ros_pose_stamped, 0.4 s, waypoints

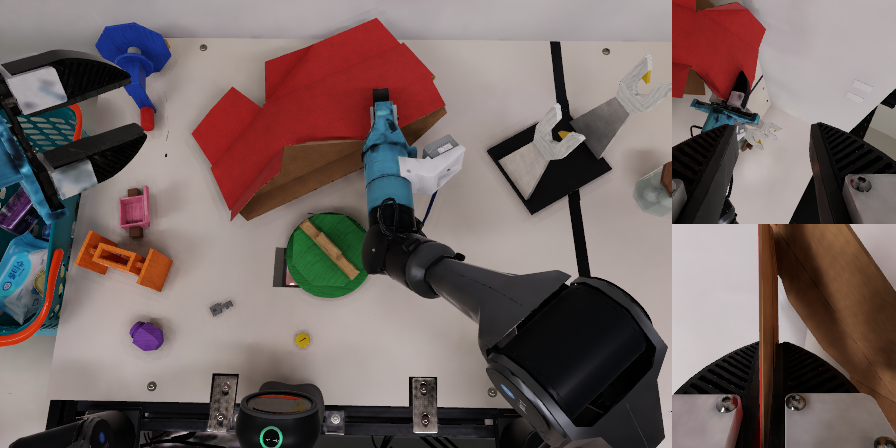R 467 -85 100, 97 3 -23, -23 -11 -97, 3. L 333 175 309, 62 -69 -37, 48 -4 87, 47. Camera 110 -32 700, 27 1 -96, 1 -100 -1
right_pose: {position: {x: 0.4670, y: -0.0852, z: 0.1001}, orientation: {x: -0.590, y: 0.516, z: -0.454, w: 0.423}}
right_gripper: {position: 0.0028}
left_pose: {position: {x: 0.3326, y: 0.1747, z: 0.3090}, orientation: {x: 0.712, y: 0.422, z: 0.107, w: 0.551}}
left_gripper: {position: 0.0472}

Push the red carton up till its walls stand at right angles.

right_pose: {position: {x: 0.4658, y: -0.0861, z: 0.1267}, orientation: {x: -0.591, y: 0.517, z: -0.453, w: 0.422}}
right_gripper: {position: 0.0000}
left_pose: {position: {x: 0.3327, y: 0.1746, z: 0.3091}, orientation: {x: 0.712, y: 0.422, z: 0.107, w: 0.551}}
left_gripper: {position: 0.0473}
